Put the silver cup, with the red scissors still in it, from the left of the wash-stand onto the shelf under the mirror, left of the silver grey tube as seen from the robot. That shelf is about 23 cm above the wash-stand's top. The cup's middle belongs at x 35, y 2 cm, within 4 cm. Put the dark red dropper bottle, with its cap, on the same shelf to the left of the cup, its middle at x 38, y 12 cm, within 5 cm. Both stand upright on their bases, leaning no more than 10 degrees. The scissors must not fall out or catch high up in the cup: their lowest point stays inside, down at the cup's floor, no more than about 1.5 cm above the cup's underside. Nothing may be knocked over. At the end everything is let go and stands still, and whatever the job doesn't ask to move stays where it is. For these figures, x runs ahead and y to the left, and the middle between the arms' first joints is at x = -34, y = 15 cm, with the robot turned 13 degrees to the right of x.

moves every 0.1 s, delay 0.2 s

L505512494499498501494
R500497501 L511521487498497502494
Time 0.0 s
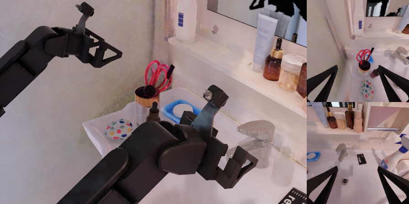C532 R538601377578539548553498415099e451624308 L473595476579533552555502416099e376623426

R500497501 L517533477495498503487
R500498501 L518537475495498503491
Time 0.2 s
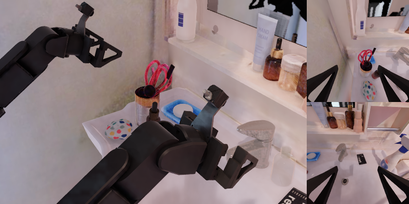C532 R538601377578539548553498415099e451624308 L474596477577532556558503418096e376624425

L516535478495497503495
L516535478495497503491
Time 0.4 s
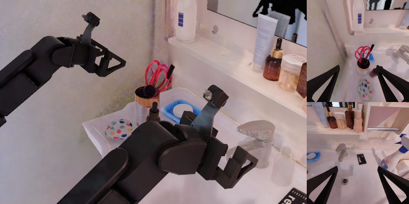C532 R538601377578539548553498415099e451624308 L476602473575535557560503420087e378625419

L517535477495497503491e506501487
L517537477495497504495e506500493
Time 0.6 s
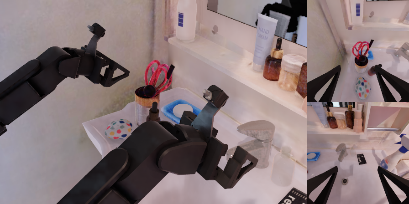C532 R538601377578539548553498415099e451624308 L479608470572538558562502422082e380625414

L512523484498501503500
L510523486497499503491
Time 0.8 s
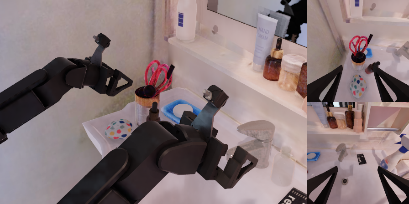C532 R538601377578539548553498415099e451624308 L481615466569541560565500424075e381626412

L512526484498497502490
L517532477496498503494e510500495
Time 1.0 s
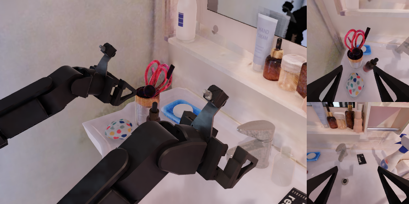C532 R538601377578539548553498415099e451624308 L483619464568543560566501425073e382626411

L512526481496499503500e505500507
L511518486499501502491
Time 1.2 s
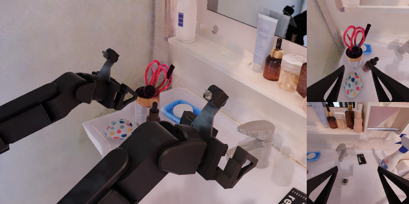C532 R538601377578539548553498415099e451624308 L485624462565544562569500428065e384626409

L507515495500499502491
L507515494499499502495
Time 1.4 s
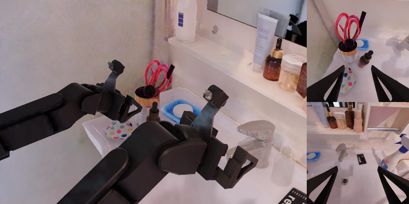C532 R538601377578539548553498415099e451624308 L487629457564547561569499428063e385626408

L508512493499499502500e506499512
L509507491e506499515
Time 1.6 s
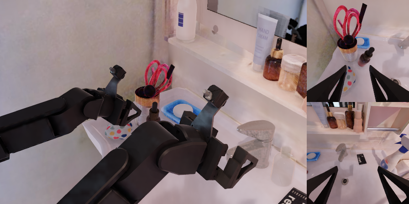C532 R538601377578539548553498415099e451624308 L487633457562549561570500429056e385626408

L512503492
L505503501501500500500
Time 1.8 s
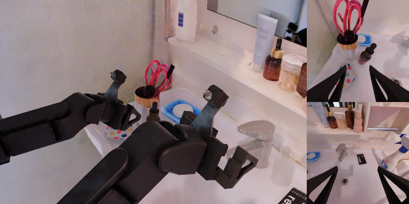C532 R538601377578539548553498415099e451624308 L488635454560550562572499431056e386626409

L504505502
L506504500500499500500e506499516
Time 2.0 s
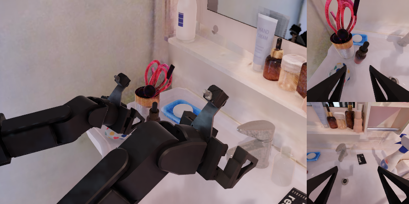C532 R538601377578539548553498415099e451624308 L489636453561550561571500430056e387626410

L506503499e506498518
L509498499503503501500
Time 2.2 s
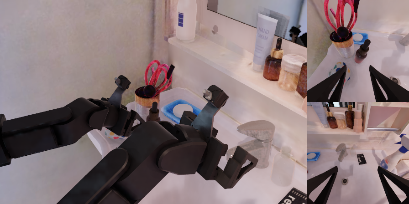C532 R538601377578539548553498415099e451624308 L489638453559551562573499431056e387626411

L503499503
L502498505
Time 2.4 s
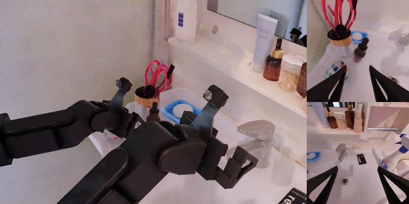C532 R538601377578539548553498415099e451624308 L490638451560551562572499431056e388626413

L502496505
L502496505
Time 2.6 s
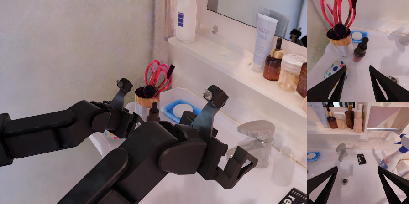C532 R538601377578539548553498415099e451624308 L490639451559552561572499431056e388625413

L503496505
L502497503
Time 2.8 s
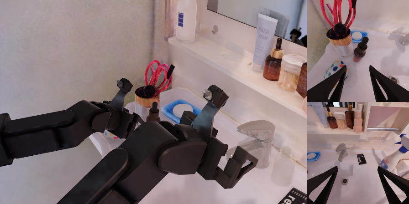C532 R538601377578539548553498415099e451624308 L490639451559552561572499431056e388625413

L502499501
hold
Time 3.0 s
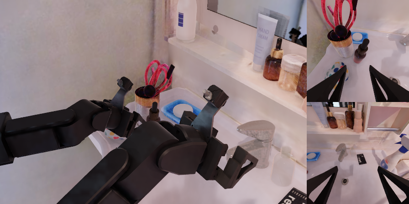C532 R538601377578539548553498415099e451624308 L491638452559551562572500431056e388625414

hold
hold
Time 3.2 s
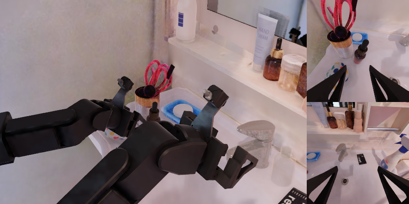C532 R538601377578539548553498415099e451624308 L491638452560551562572500431056e389625414

hold
L504502501506500500500
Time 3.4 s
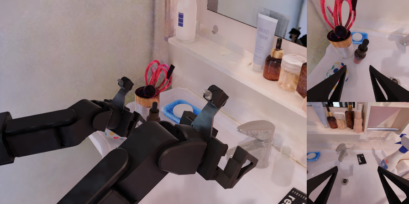C532 R538601377578539548553498415099e451624308 L491638452559551562572500431056e389625414

L509504502513500502500
L514511504513501504500
L518515505511501503500e518496515
